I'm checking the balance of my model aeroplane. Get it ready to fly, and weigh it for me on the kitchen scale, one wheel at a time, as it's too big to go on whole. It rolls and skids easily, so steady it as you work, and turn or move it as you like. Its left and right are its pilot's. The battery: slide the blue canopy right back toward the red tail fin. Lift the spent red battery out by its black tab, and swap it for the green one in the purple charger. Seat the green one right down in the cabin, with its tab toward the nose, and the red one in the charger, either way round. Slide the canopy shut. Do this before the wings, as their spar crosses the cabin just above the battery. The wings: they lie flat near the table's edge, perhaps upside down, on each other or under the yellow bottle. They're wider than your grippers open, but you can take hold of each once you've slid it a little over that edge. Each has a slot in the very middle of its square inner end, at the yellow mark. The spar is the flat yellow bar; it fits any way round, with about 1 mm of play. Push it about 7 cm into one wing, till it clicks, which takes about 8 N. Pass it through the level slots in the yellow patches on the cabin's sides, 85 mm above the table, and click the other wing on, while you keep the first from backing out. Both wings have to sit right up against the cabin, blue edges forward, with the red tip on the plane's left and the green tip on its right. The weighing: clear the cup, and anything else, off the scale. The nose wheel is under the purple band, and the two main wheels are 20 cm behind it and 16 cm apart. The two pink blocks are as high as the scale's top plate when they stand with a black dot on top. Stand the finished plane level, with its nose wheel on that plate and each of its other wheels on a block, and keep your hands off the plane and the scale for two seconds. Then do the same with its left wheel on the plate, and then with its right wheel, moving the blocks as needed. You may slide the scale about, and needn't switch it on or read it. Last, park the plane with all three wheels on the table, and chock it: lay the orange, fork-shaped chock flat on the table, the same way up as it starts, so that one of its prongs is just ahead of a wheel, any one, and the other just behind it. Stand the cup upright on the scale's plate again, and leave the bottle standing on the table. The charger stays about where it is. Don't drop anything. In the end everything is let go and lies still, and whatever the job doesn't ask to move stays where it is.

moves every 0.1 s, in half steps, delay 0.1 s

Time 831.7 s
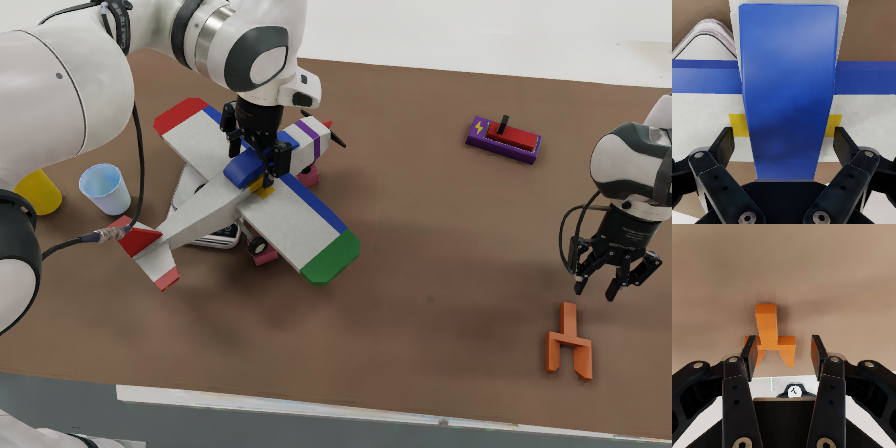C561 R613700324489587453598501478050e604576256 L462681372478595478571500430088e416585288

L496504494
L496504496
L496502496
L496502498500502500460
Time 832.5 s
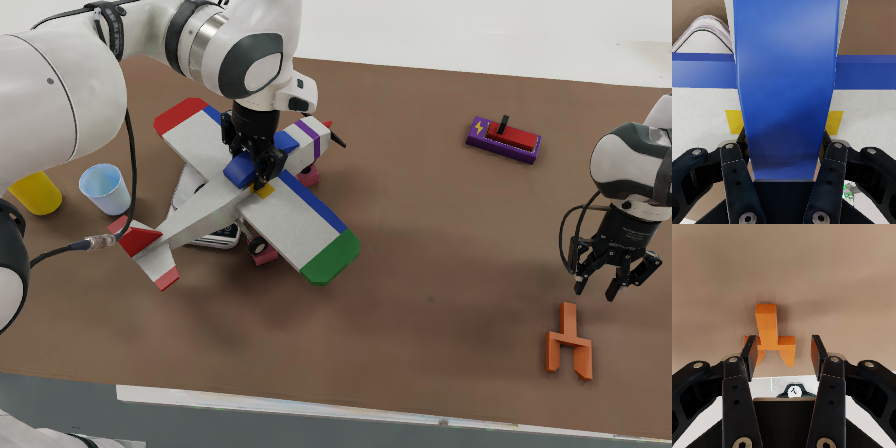C561 R613700324489587453598501478050e604576256 L461682371479596479571500430058e415584286

L500500504500502500460
L500500504500502500460
hold
hold
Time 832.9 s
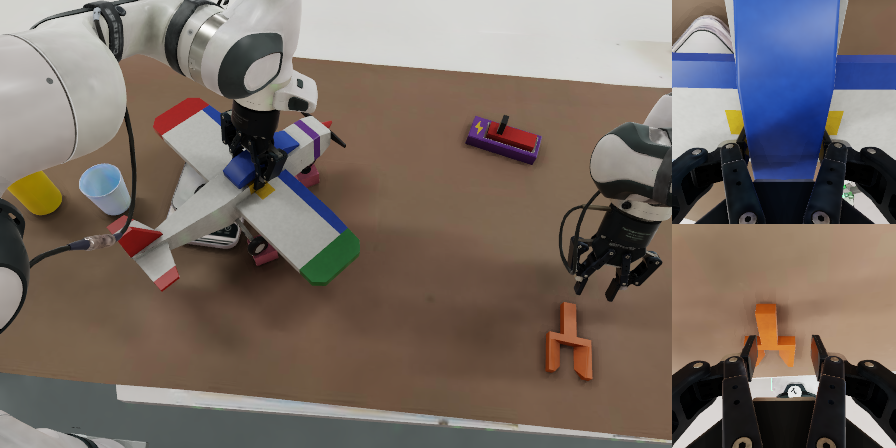C561 R613700324489587453598501478050e604576256 L461682371479596479571500430058e415584286

hold
hold
hold
hold
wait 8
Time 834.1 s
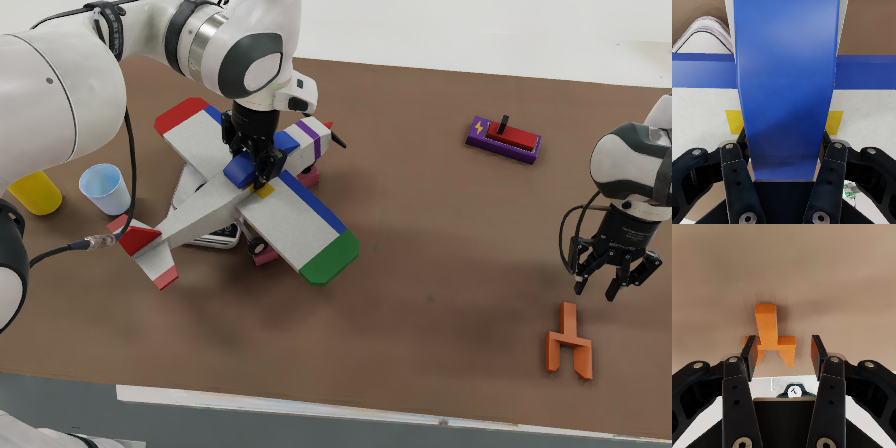C561 R613700324489587453598501478050e604576256 L461682371480596479570500429058e415584287

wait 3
L500480504
L500458504
L500450506500508502490
L502442506500514502490
L503450508500536502490
L503460508500554504490
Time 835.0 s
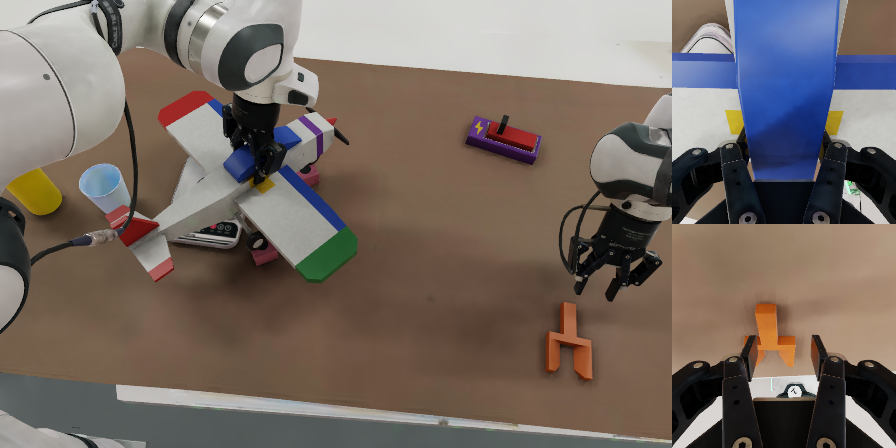C561 R613700324489587453598501478050e604576256 L462678373479596481564499424057e415584287

L503470508500570504490
L502476506502578504490
L503476508502582502490
L502478506504582502490
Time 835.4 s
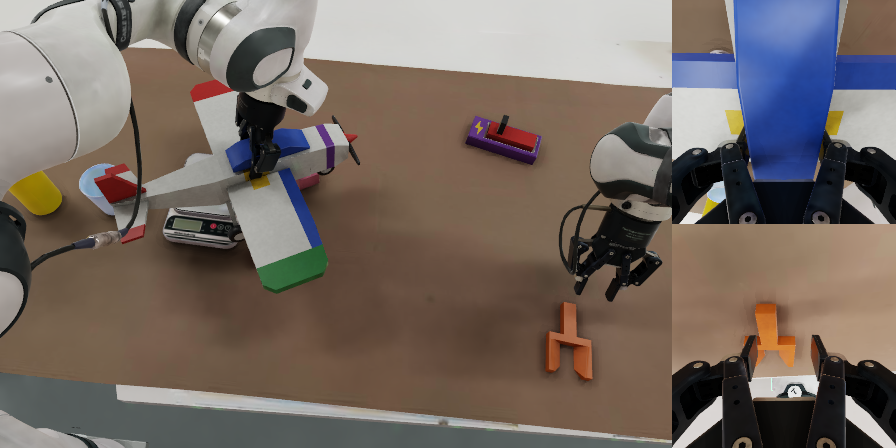C561 R613700324489587453598501478050e604576256 L463677376473596489530498405057e416584286

L498480500504584502490
L494478494506584502490
L491474489506584502490
L487470485506584502490
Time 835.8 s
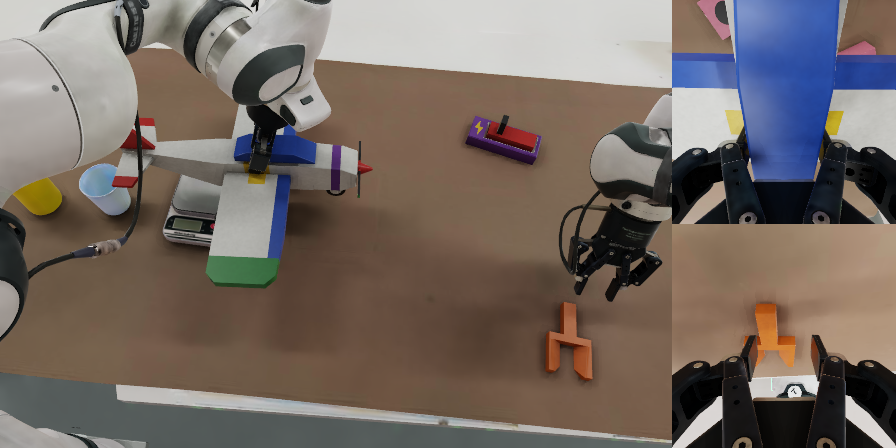C561 R613700324489587453598500478050e604576256 L465678379472596501486497401057e415583284

L485468483508584501490
L485470485508584501490
L483472485508584501490
L483472485508584501490
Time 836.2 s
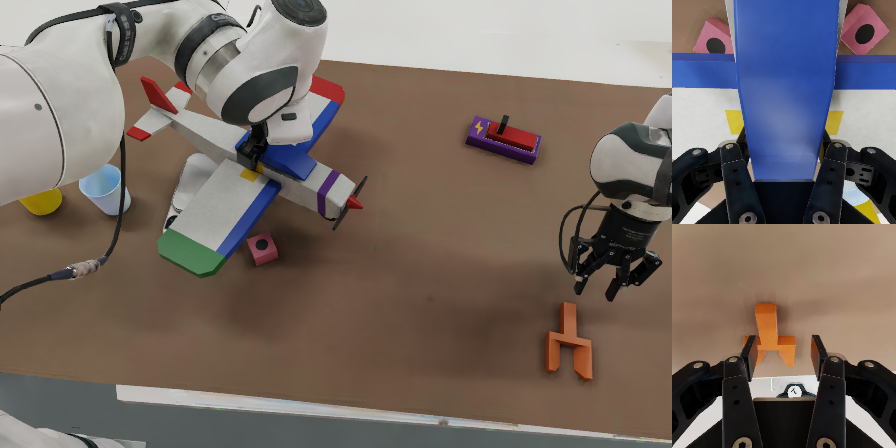C561 R613700324489587453598500478050e604576256 L467678380476596513444498417057e413580279

L481472487508584499490
L481472489508584499490
L481472489508582499490
L485472489506582500490
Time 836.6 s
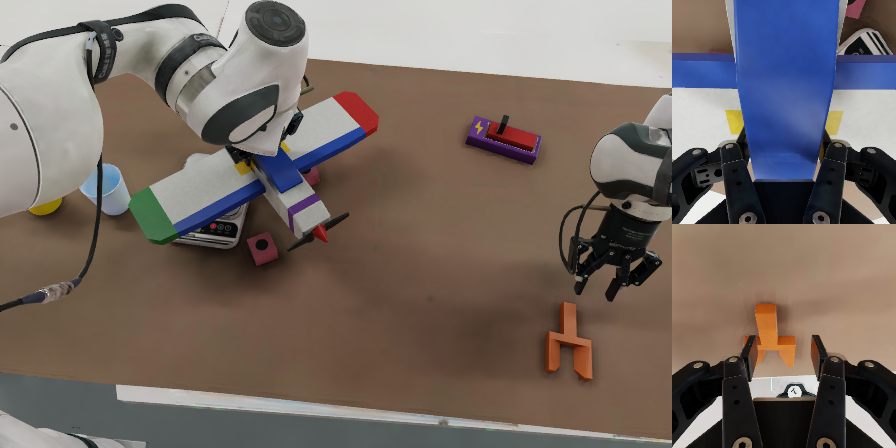C561 R613700324489587453598500478050e604576256 L467678382485596523413498451057e410578274

L489472487504578498490
L493472487504574496490
L497476486502560494490
L499480486502548494490
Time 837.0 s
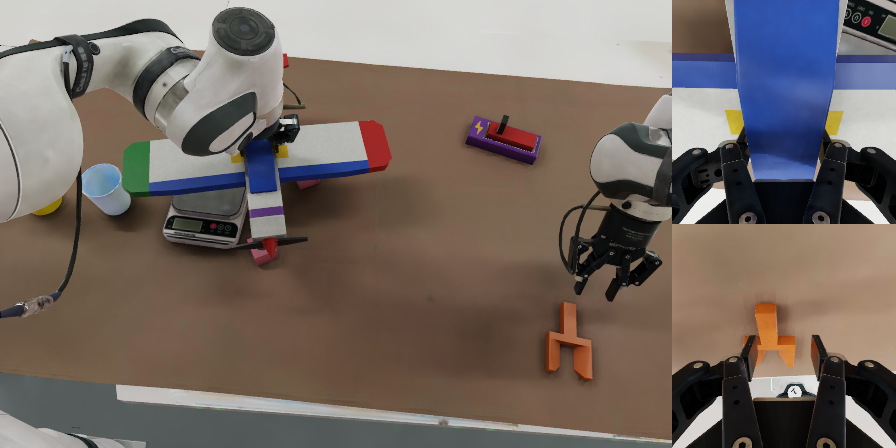C561 R613700324489587453598500478050e604576256 L466678384494596528401497490057e408578271

L499494482501526492490
L500506480501512492490
L502502478501502492490
L502496478501498492490
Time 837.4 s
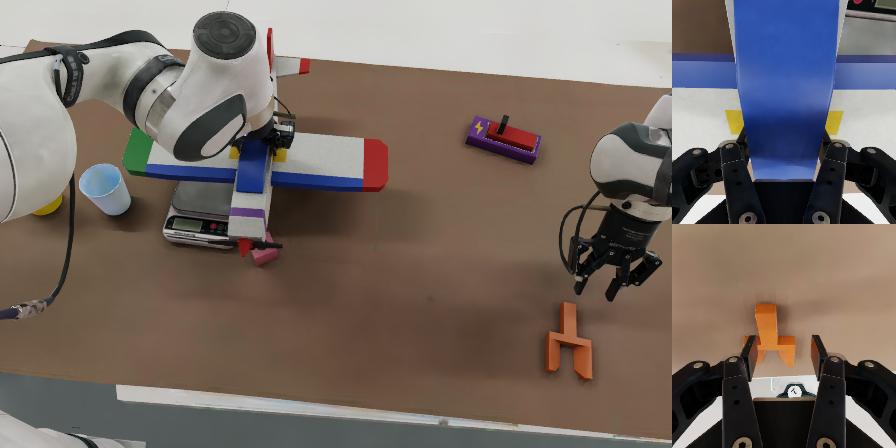C561 R613700324489587453598500478050e604576256 L466680384498596528400497504057e408577271

L505486482501496492490
L505480484501496492490
L503480484501496492490
L503480484501496492490
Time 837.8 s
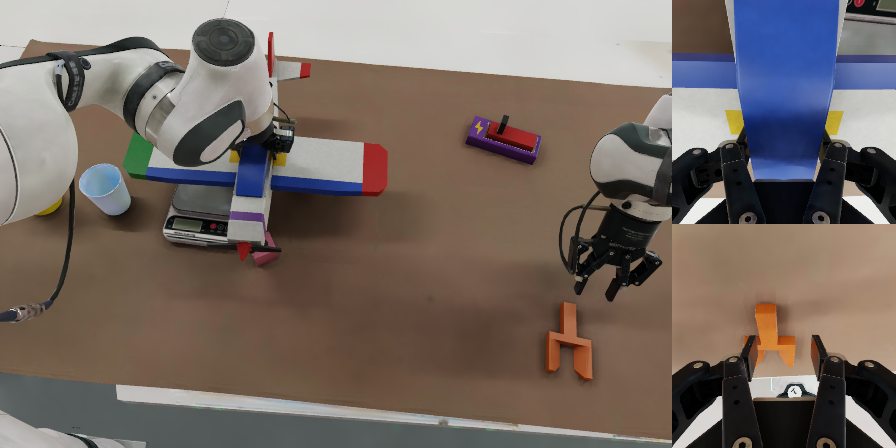C561 R613700324489587453598500478050e604576256 L466681384498596528400497504057e408577270

L503480484502496494490
L499482484
L497486486
L495492490
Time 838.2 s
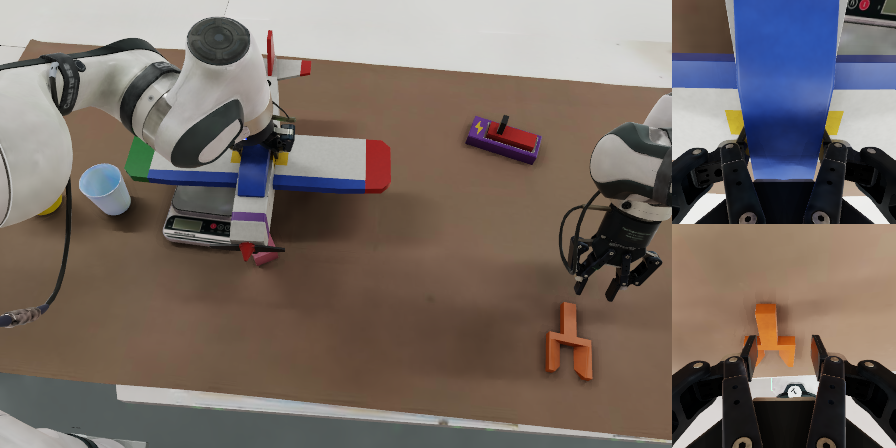C561 R613700324489587453598500478050e604576256 L467679383501596529400500502057e407577269

L498498496
hold
L502504504
L502504504
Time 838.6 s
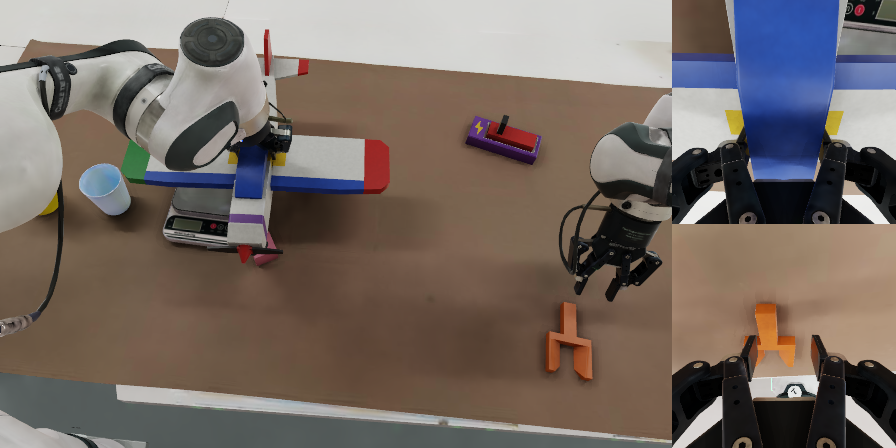C561 R613700324489587453598500478050e604576256 L466678381501596529400500502057e406577267

L502504504
L502504504
L502504504
L502504504
L502504504
L502504504
L502504504
L502502506
L502500506
L504498506
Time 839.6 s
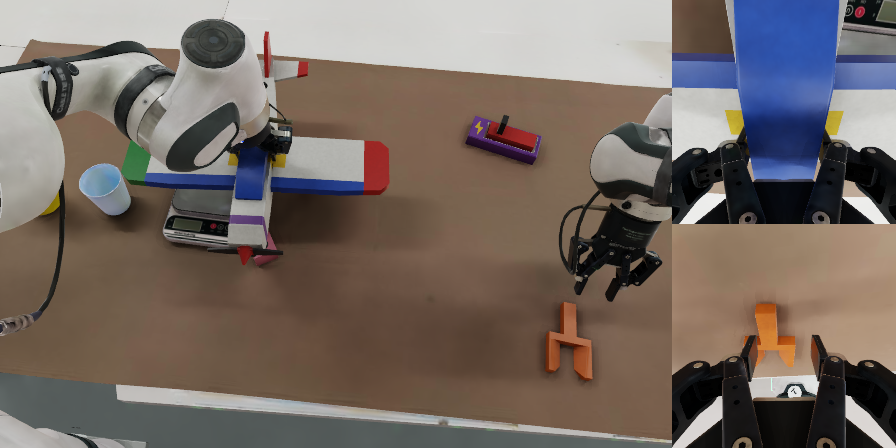C561 R613700324489587453598500478050e604576256 L466679381500596529400500502057e406577267

L504496506
L502496506
L502496504
L502498504
hold
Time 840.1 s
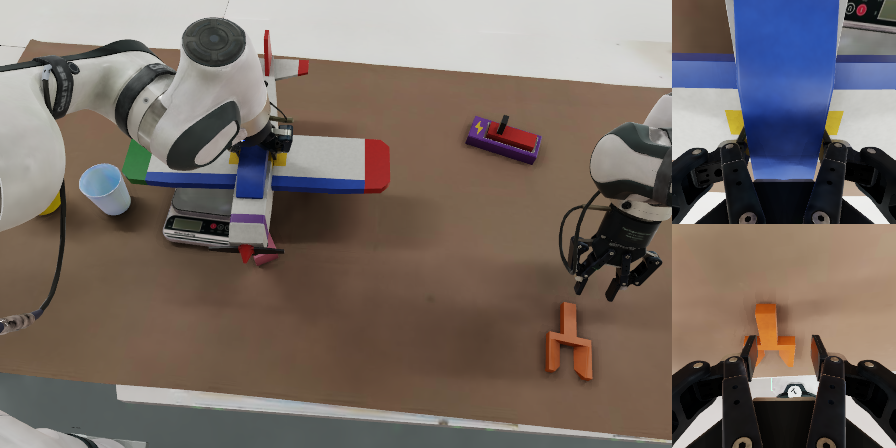C561 R613700324489587453598500478050e604576256 L466678382501596529400500502057e406577268

L503508508
L505516514
L505522512
L503526510
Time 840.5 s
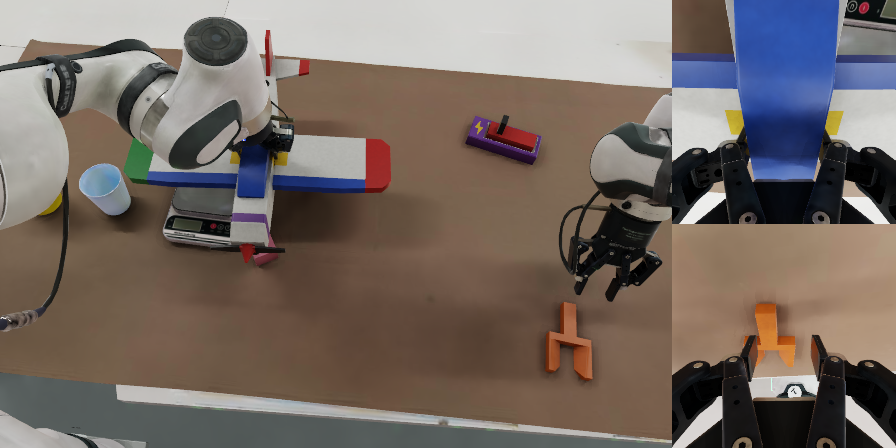C561 R613700324489587453598500478050e604576256 L467680383501596529400500502057e407577269

L501518508
L498510504
L496502504
L494502502
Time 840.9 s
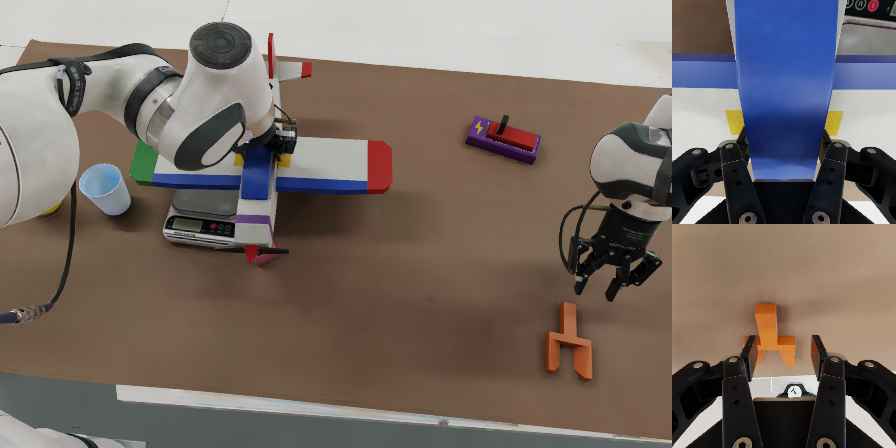C561 R613700324489587453598500478050e604576256 L468682383501596528400501502058e408577271

L494502502
L494502502
L494502502502498502531
L494502502502498502531
L494502502502500502531
L494506498500500502522
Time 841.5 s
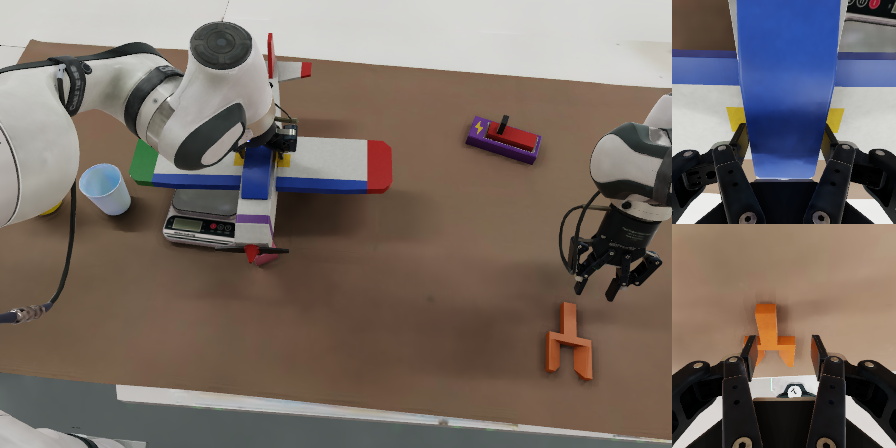C561 R613700324489587453598500478050e604576256 L468681385501595530400501501079e408577271

L491512493498500502510
L491512491
L493512490
L493512490
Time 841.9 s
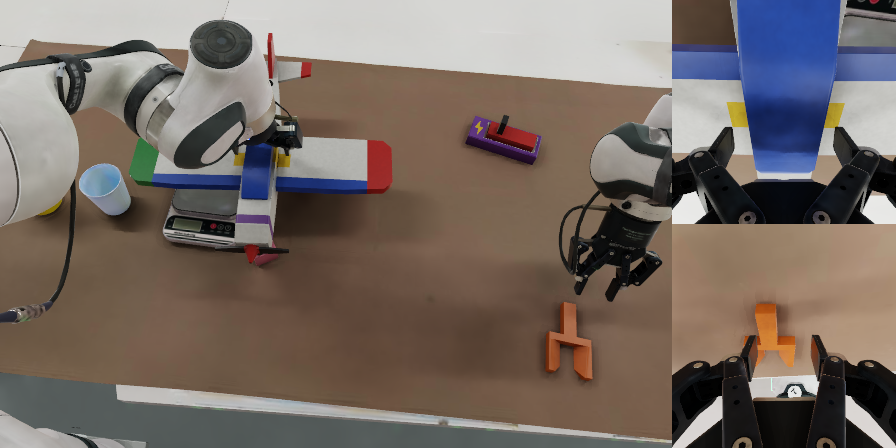C561 R613700324489587453598500478050e604576256 L468681385501595530400501501088e408577271

L495510492
L498506494
hold
hold
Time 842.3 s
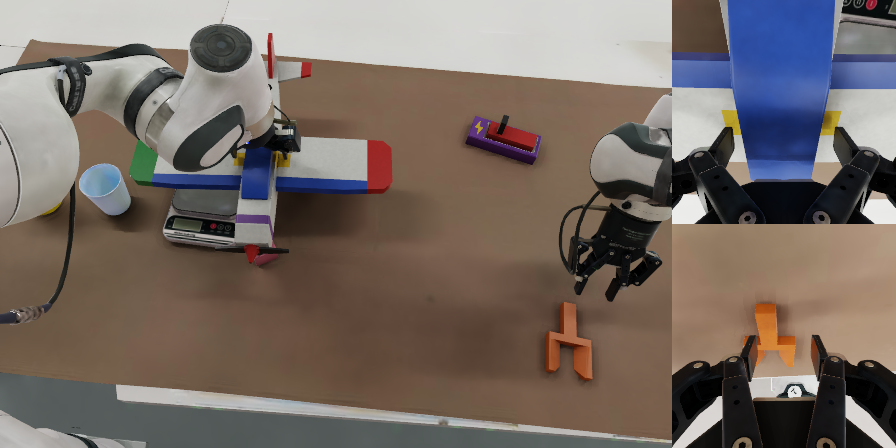C561 R613700324489587453598500478050e604576256 L467682384500596529400500501088e407577270

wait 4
L499472492
L499448484
L498416476
L498390468
L499398462
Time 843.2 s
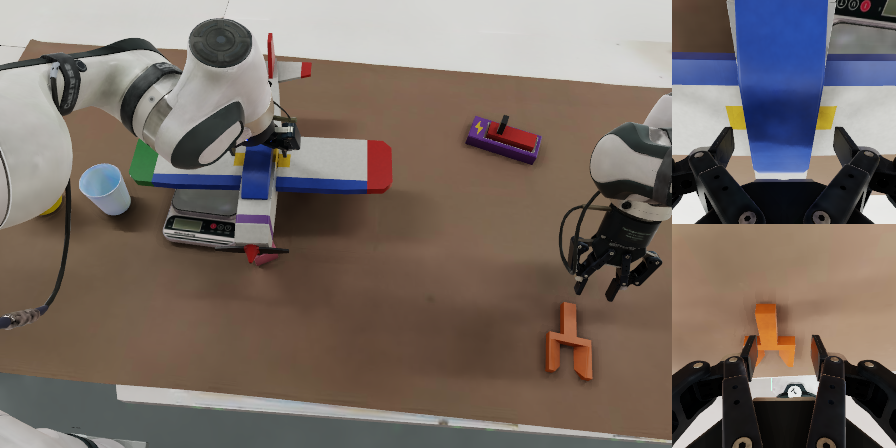C561 R613700324489587453598500478050e604576256 L466676382499595530400499501088e406577267

L503418460498504496500
L507452465496504496500
L510478475496504494500
L513494481494504494500
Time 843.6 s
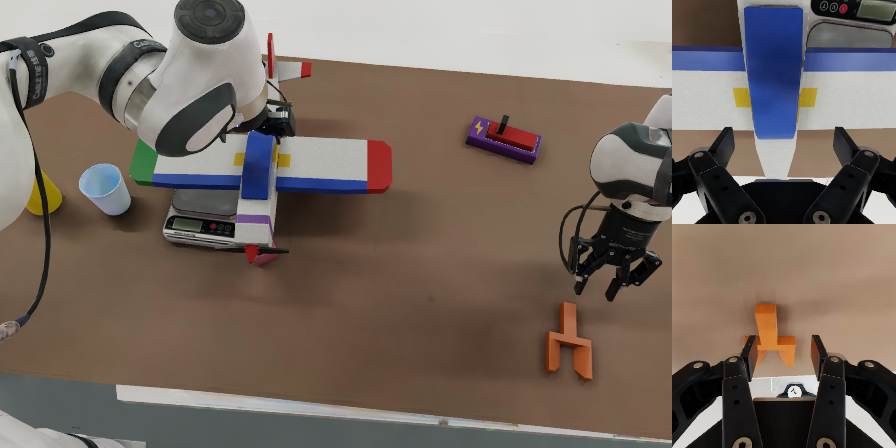C561 R613700324489587453598500478050e604576256 L465665379498595532400497500088e404576261

L513500483494504494500
L513500483494504494500
L513500483494504494500
L511498485494504494500
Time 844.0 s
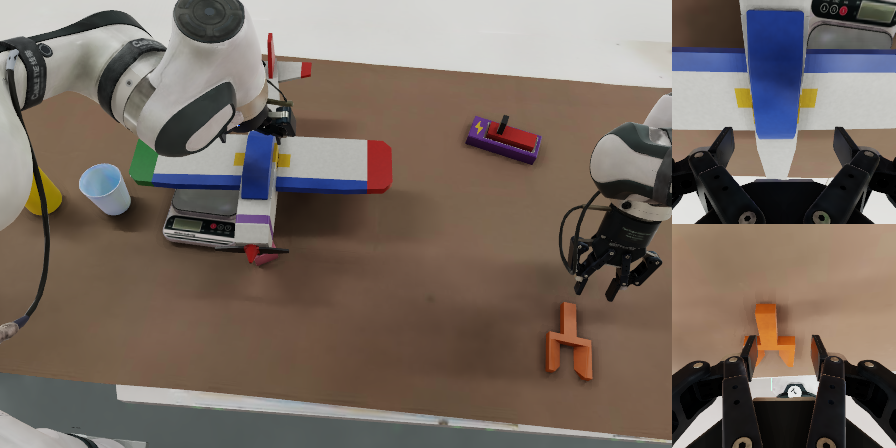C561 R613700324489587453598500478050e604576256 L466666379499595531400498500088e404576260

L505498490496504496500
L500496494
L498494498
L496494498
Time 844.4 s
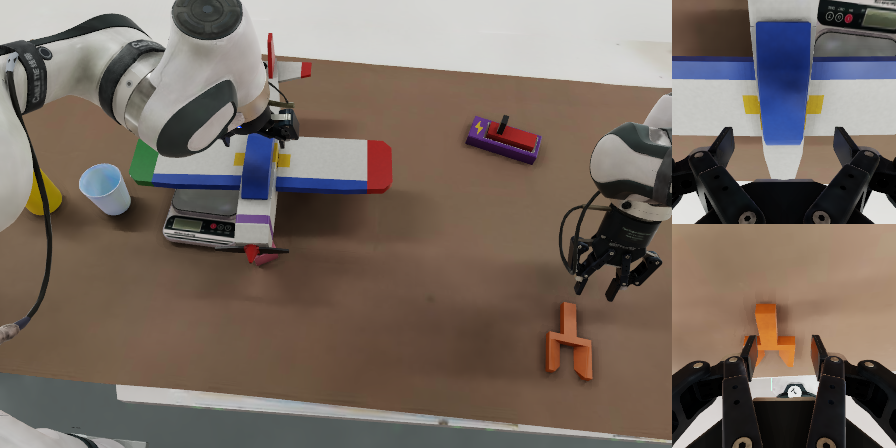C561 R613700324489587453598500478050e604576256 L467666377501596529400500502088e403576260

L498496498
hold
hold
hold
